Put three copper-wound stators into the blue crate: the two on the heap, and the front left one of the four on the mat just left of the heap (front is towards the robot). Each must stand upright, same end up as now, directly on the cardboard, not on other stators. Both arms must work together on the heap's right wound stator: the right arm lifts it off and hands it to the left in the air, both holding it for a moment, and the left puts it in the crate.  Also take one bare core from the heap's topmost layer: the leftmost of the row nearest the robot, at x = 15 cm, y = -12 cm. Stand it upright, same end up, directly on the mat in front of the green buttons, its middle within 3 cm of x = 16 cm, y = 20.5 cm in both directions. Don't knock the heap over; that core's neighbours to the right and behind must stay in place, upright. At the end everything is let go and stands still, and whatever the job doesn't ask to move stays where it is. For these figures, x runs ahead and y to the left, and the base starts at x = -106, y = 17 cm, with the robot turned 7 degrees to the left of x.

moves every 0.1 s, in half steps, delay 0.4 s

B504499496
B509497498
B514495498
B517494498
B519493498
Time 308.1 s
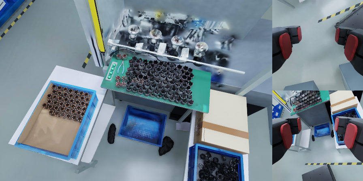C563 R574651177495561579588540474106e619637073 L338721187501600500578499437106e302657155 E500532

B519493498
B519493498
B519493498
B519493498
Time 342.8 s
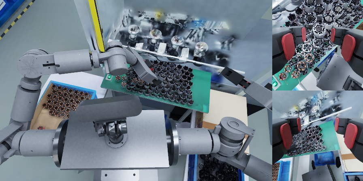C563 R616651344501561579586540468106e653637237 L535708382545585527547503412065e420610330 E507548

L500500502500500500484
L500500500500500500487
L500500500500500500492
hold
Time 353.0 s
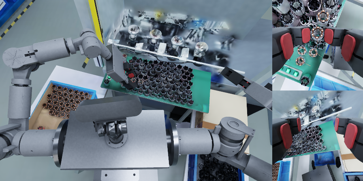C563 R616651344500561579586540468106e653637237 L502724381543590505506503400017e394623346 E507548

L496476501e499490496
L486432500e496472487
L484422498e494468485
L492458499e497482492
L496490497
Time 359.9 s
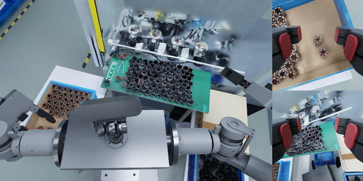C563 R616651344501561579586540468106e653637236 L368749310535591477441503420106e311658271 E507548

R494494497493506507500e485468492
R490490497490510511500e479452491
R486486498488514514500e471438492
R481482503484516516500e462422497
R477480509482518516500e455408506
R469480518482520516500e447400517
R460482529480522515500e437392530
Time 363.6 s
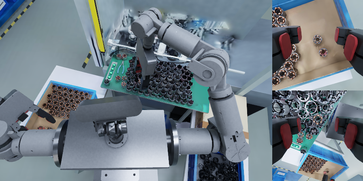C563 R512716380494600498524500403106e565601330 L368749310535591477441503420106e311658271 E507548

hold
hold
hold
R500500502500500500460
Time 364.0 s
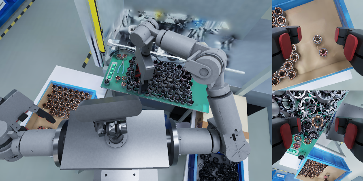C563 R511725379494600498523499403106e565603332 L368749310535591477441503420106e311658271 E507548

R500500500500500500460
R500500500500500500460
R500500500500500500460e511502508
R500498500500500500477e511502508
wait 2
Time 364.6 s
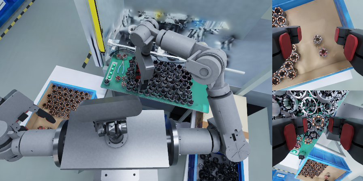C563 R511725380494600498523500403054e565603332 L368749310535591477441503420106e311658271 E507548

R500476502e503496496
R502430502e498488488
R502420500e496484483
R502456498e499490490
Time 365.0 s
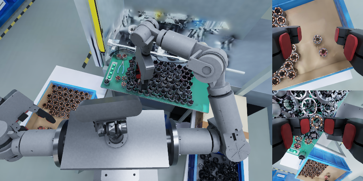C563 R512725380494600498523500403012e566603332 L368749310535591477441503420106e311658271 E507548

R500490498
hold
hold
hold
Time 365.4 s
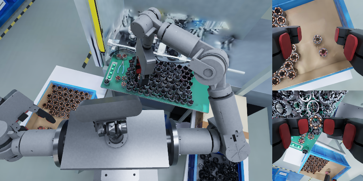C563 R512713381494600499522501402008e565602330 L368749310535591477441503420106e311658271 E507548

R483496492504488503497e505492493
R434490465511458508497e499476476
R377484427518422513497e490464452
R349484392524400513497e484458437
R356488371527396512497e485458431
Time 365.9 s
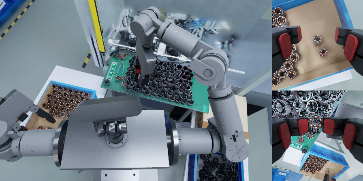C563 R511713380494600499524501403008e565601329 L368749310535591477441503420106e311658271 E507548

R388496376523410509497e488466438
R433500414516442504497e494478459
R476500466508476501497e498492484
R495500495
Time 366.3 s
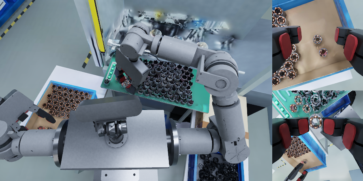C563 R487711362484599506573516433008e564595320 L368749310535591477441503420106e311658271 E507548

R500498502
R498498500
hold
hold
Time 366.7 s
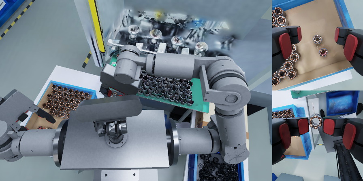C563 R475711347479598508591522464008e562591313 L368749310535591477441503420106e311658271 E507548

hold
L517498508501500496500e500502512
L564488531498500486500e500508540
L622472555496500473500e503512577
L667448580495500465500e509506608
L692424587491500462500e522490632
L700404588486498468500e536468646
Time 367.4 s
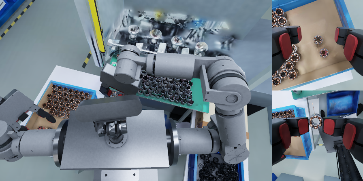C563 R475711347479597508591522465008e562591313 L371748311537590477441504420106e311658274 E507548

L694394588483494475500e554442649
L678396587484490484500e568416635
L655406588485486494500e579400614
L631422589488482502500e585396588
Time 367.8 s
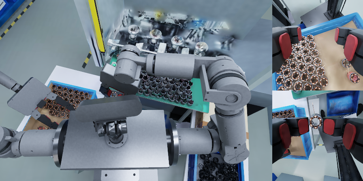C563 R475711347479597508591522465008e562591313 L405736326558577472443513419106e315657295 E507548

L604440583493480505500e577402559
L571458568497482506500e560422532
L540476544499488504500e538452515
L516492518e515482506
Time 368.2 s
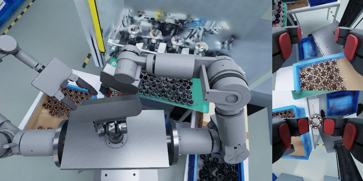C563 R475711347479597508591522465008e562591313 L440717344567567469452507413106e328642322 E507548

L503498504
hold
hold
hold
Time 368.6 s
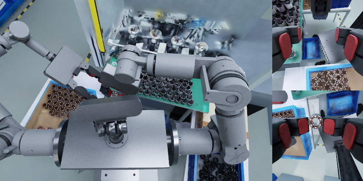C563 R475711347479597508591522464008e562591313 L454709357568569474461505408106e340628330 E507548

L529496494e509492505
L591490472e534478517
L634488449e551468523
L612490451e546472518
L550496477e521486507
L510498497
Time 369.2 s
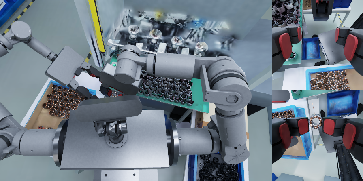C563 R475711347479597508591522464008e562591313 L459709355568569474461504408106e342627331 E507548

hold
hold
hold
L500500500500500500491
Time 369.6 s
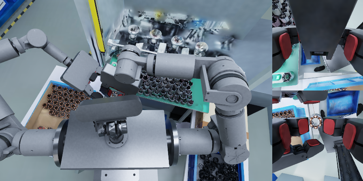C563 R475711347479597508591522464008e562591313 L476707347568569474460504408106e349622334 E507548

L500500500500500500491
L500500500500500500483
L500500500500500500483
L500500500500500500483
L500500500500500500483
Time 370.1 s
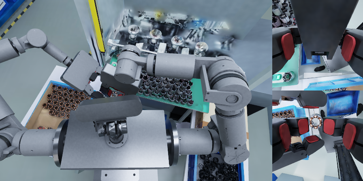C563 R475711347479597508591522464008e562591313 L476707348568569474461504408093e349622334 E507548

L500500500500500500483
L500500500500500500483
L500500500500500500483
L500500500500500500484
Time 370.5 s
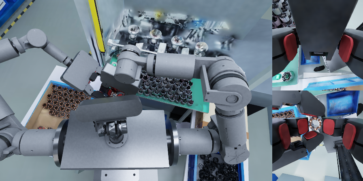C563 R475711347479597509590523464006e562591313 L476707348568569474461503408055e349622334 E507548

L500500500500500500486
L500500500500500500489
L500500500500500500492
L500500500500500500495
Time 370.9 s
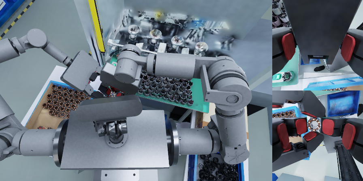C563 R475710348478597509590523464003e562590313 L476707348568569474461503408029e349622334 E507548

L500500500500500500495
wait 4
R500498500500500500540
R500498500500500500540
R502500500500500500540
R500500500500500500540e507504511 L500500500500500500493
R502500500500502500540e505504511 L500500500500500500495
